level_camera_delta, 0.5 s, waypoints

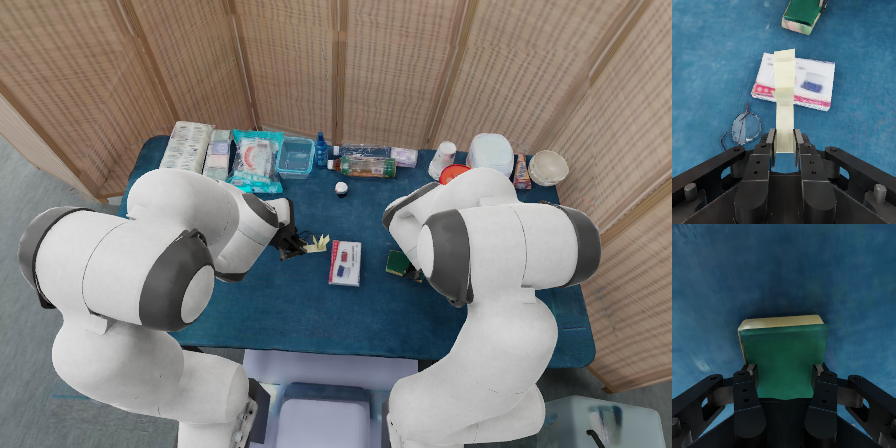R 218 1080 481, -25 97 9, -32 0 -95, 46. L -89 996 497, 53 85 5, 11 -1 -99, 16. Camera 1104, 1 87 50, 100 -1 0

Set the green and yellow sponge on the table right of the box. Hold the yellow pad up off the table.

R500500500500500500539 L500500502500500500484
